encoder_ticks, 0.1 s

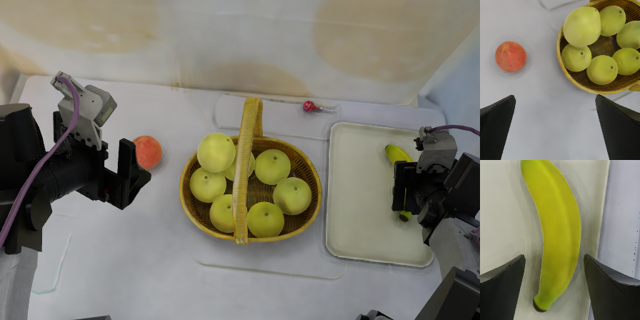R joints -30 81 34 -1 -17 -26, 300 -362 40, 70 -6 -71, 0 -100 9, 62. L joints 7 61 65 -50 35 17, 267 173 245, 64 -50 -59, -50 -85 18, 85. Camera 3 4 864, 40 -2 -92, -1 -100 2
1707,2971,2434,2036,1849,1758,62,2127,2737,2782,1481,2448,2246,85

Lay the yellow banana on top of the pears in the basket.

1717,3012,2441,2086,1860,1775,62,2127,2737,2782,1481,2448,2246,85
